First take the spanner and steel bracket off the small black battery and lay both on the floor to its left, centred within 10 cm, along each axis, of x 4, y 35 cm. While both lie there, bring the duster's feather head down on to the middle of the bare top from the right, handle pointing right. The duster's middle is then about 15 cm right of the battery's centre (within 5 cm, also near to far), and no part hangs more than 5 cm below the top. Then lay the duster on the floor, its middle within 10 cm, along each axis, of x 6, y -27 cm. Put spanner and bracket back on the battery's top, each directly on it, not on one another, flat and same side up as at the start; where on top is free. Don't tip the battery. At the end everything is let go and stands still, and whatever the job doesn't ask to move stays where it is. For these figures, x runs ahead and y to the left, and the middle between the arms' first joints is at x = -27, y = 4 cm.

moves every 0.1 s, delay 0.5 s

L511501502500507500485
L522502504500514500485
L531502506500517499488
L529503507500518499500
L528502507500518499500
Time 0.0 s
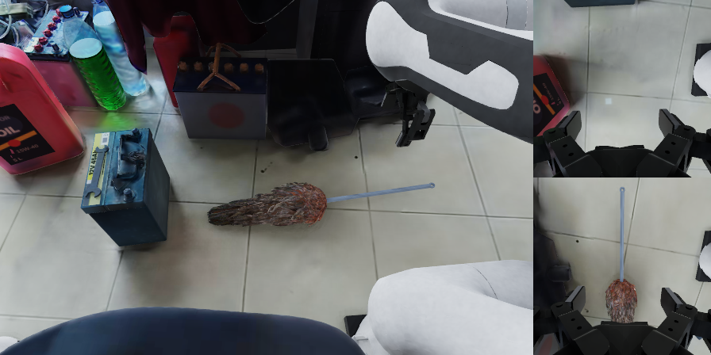C558 R560625356500600499509499400085e568541239 L359628341499600496506496400085e368541225

L529502506500518499500
L530502506500518499500
L528502507500517499500
L529503507500517500500
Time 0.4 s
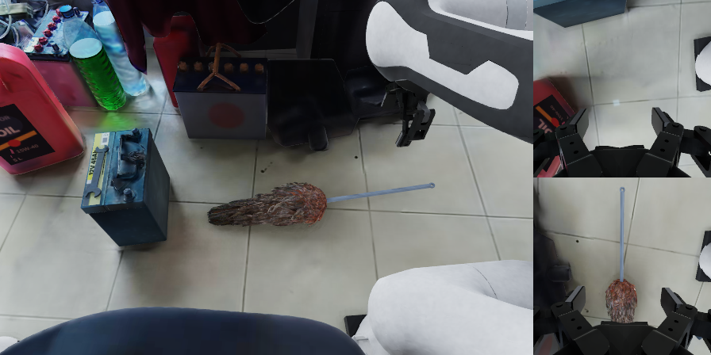C558 R560625356500600499509499400085e568541239 L368629342499600496485496401070e366540226

L530503507500518499500
L530502506500518499500
L529502506500518499500
L529502506500518500500
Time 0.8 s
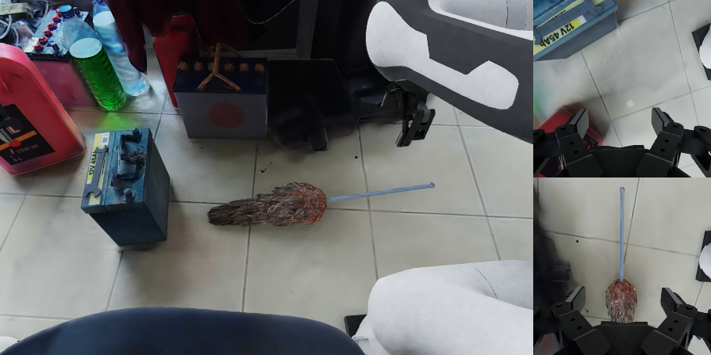C558 R560625356500600499509499400085e568541239 L379629344499600497459497409070e363539230

L529503507500517499500
L529502507500517499500
L529502507500518499500
L530502506500518499500
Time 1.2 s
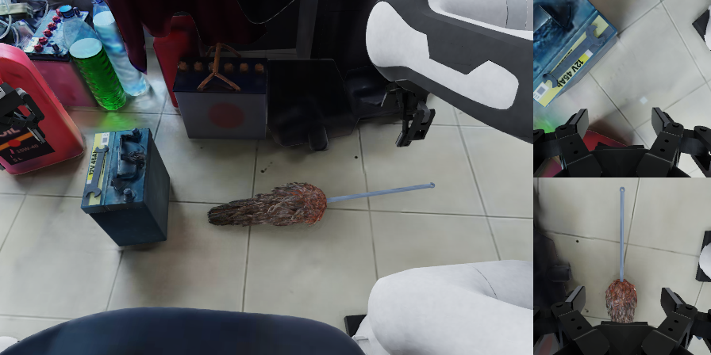C558 R560625356500600499509499400085e568541239 L391630346499600498436497423070e361537235

L530503506500518499500
L528503506500518499500
L529502506500517500500
L517501504500509500500
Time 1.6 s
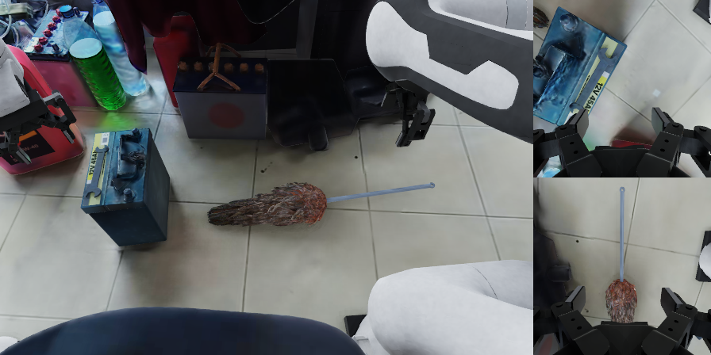C558 R560625356500600499509499400085e568541239 L403631348499600498418498443070e361535242

L515501504500508500500
L514501504500510499500
L518502504500510499500
L512502503500507500500
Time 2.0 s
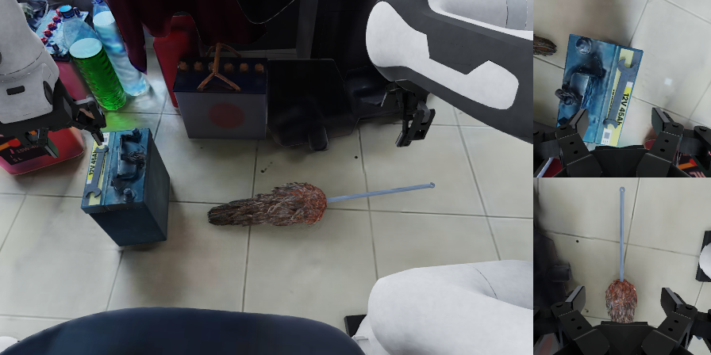C558 R560625356500600499509499400085e568541239 L417632351499600499405499470070e363534249

L508501502500506500500
L508500502500505500500
L509501503500505500500
L509502503500505500500
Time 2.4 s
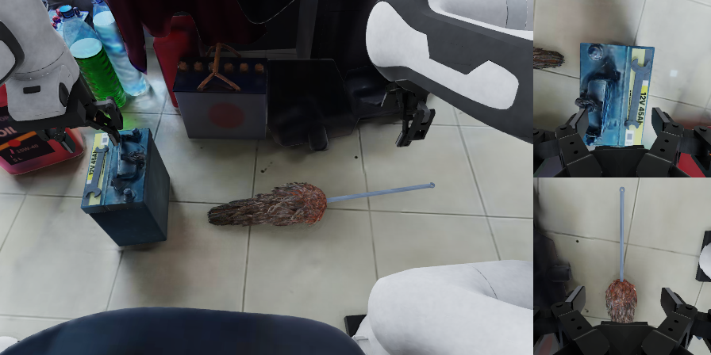C558 R560625356500600499509499400085e568541239 L422632352499600500402499481070e364533252

L508501502500504500500
L507501502500504500500
L506501502500504500500
L503501501
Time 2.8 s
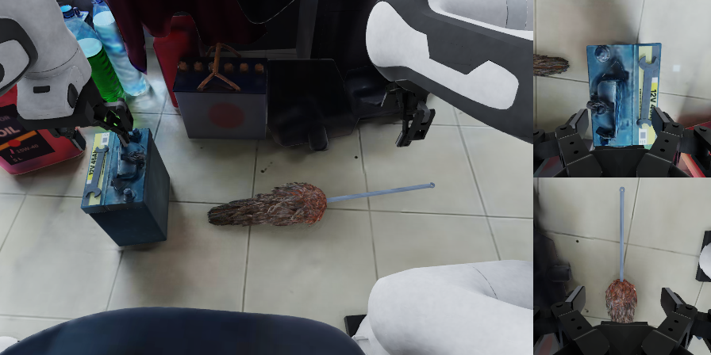C558 R560625356500600499509499400085e568541239 L426633352500600500401500490070e366533255

hold
hold
hold
L501510504
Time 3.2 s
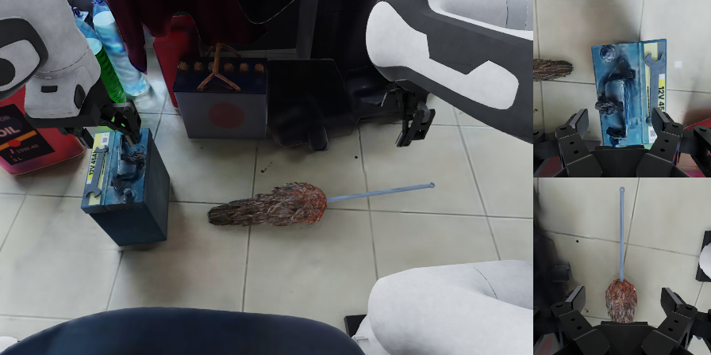C558 R560625356500600499509499400085e568541239 L429633353500600500400500496070e367533257

L502520507
L501524506
L500520503
L499514500
L500515500
L500516501
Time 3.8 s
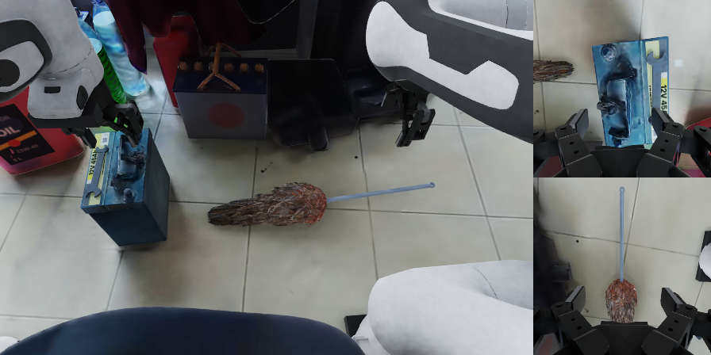C558 R560625356500600499509499400085e568541239 L429635354500600500400500497070e367533258

L500514501
L500512500
L500511500
L500506501500500500460
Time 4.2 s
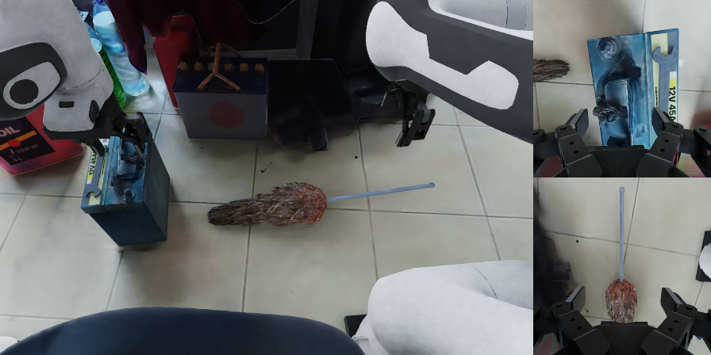C558 R560625356500600499509499400085e568541239 L429644355500600500400500497070e370533263

L500502501500499500460
L500499501500500500460
L500500500500500500460
L500500500500500500460
